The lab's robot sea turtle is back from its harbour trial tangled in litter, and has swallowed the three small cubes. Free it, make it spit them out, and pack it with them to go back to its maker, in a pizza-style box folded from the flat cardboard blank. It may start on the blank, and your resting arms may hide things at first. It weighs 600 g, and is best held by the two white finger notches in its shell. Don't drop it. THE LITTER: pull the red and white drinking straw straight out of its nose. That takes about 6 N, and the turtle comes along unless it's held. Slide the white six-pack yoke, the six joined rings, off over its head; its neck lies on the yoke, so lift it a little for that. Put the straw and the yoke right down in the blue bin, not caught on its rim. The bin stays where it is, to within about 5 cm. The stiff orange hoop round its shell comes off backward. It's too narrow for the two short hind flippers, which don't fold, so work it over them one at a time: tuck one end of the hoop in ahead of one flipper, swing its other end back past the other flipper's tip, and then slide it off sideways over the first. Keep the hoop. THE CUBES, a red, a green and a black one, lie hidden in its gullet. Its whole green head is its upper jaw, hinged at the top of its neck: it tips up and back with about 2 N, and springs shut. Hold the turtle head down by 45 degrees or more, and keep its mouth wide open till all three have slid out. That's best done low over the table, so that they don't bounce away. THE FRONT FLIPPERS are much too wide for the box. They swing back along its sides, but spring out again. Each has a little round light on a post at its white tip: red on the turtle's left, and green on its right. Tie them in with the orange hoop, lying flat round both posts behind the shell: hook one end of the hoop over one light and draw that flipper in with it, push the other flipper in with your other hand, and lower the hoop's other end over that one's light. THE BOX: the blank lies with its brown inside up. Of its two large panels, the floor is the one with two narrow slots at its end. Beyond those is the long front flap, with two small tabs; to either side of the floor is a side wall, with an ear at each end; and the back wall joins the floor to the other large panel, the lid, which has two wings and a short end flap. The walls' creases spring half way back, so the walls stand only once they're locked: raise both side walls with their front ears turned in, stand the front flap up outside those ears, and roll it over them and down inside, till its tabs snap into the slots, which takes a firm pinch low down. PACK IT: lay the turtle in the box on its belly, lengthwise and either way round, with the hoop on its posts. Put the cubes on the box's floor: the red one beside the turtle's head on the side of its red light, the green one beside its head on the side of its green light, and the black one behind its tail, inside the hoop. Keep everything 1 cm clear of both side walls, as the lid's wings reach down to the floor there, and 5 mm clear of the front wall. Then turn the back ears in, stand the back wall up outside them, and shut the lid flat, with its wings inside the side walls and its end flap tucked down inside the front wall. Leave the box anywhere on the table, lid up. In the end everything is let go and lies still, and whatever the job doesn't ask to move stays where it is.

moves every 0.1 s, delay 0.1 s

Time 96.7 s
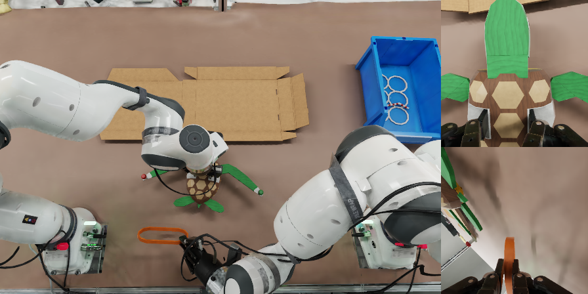C569 R471740264435551556491569428012e576620283 L486743318502600500599498489046e398599304

R541497514515480493490 L498527496
R542499513515480493490 L499526497
R537505515513484494490 L499524497
R531508515510489495490 L499522498
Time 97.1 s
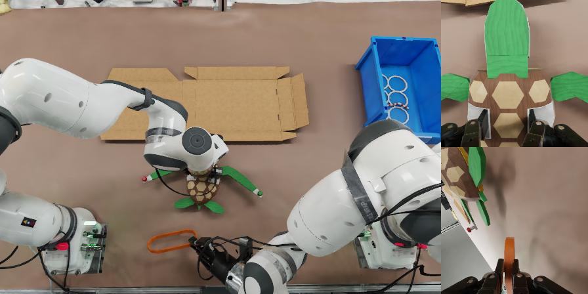C569 R479742263427548548511578439012e579615283 L486747317500600499599500489046e400601307

R523506516506493497490 L498519498
R517507515504497498490 L498517497
R513506515 L498515497
R511508514 L498514497
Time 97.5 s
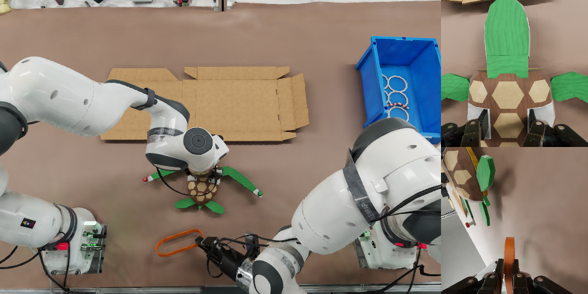C569 R484745263424547545518581445012e580615283 L487749317500600499599500490046e401602309

R510507513 L497513497
R510509512e500499497 L497514497
R509510512 L497514497
R508511512 L497514497
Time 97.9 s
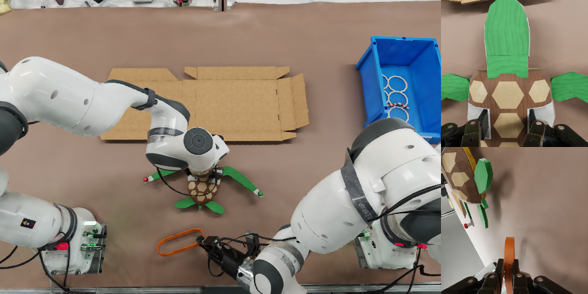C569 R484746264424548545519582445012e580615283 L487749317500600499599500490046e401602309

R507510511 L497514497
R506508511 L497514497
R505505511 L497513497
R505503511 L498509497
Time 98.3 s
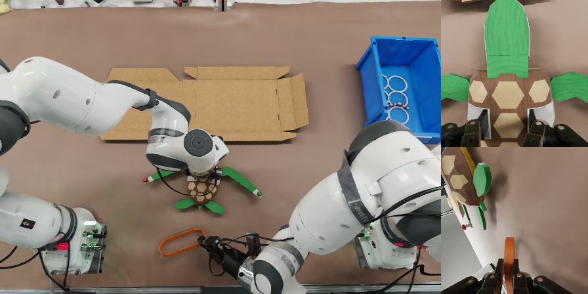C569 R485749264424548544521582446012e579616283 L486750317500600499600500490046e401603310

R505502511 L500505499
R500500500500500500490 L500500500
R500500500
hold
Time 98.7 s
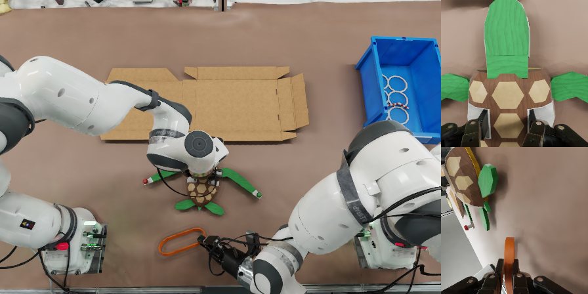C569 R485749264424548544520582446012e579616283 L486752317499600499600501490046e402604311

hold
R501501503
R501501503
R501501503
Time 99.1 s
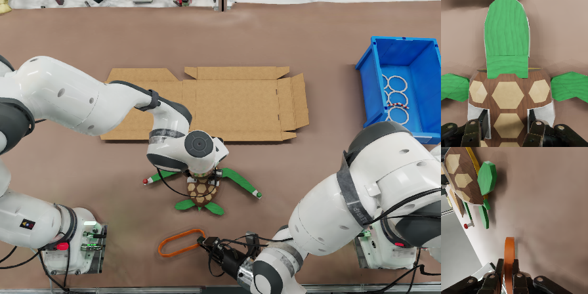C569 R485749264424548544520582446012e578616282 L486752317499600499600501490046e402604311

hold
hold
hold
R501500501500500500524 L500500500500500500523
R501500501500500500524 L500500500500500500523
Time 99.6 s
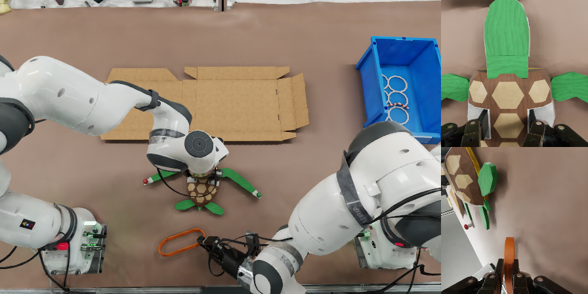C569 R485749264424548544520582447012e578616282 L486752317499600499600501490046e402604311

R501500500500500500524 L500500500500500500523
R501500500500500500514 L499500500500500500518
L496502499500500501506
L495502498
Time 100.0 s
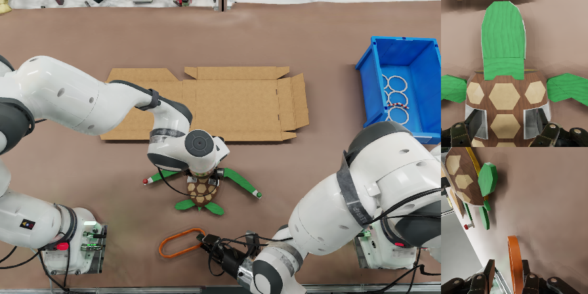C569 R485749264424548544520582447035e578616282 L487751317500600499600500490069e402604311

L495502498
L495502498
L495502499
L495502499
L495502499
L495502499
R508496496 L495490499
R515491492 L495479499
R522485488 L492465500498499501494
R528477486 L487454503497498501494
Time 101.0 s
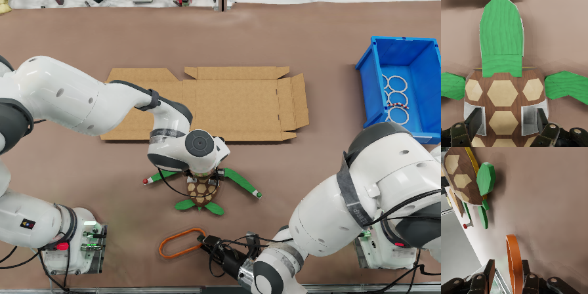C569 R486749262424548544521582447035e579616282 L488749316501600497600499491069e401603310

R525462490498503498500 L475457510492495500488
R520449495497504496500 L463466514488491499493
R514453500497504496500 L462481513491493500494
R505462504494504491500 L458493514489491499490
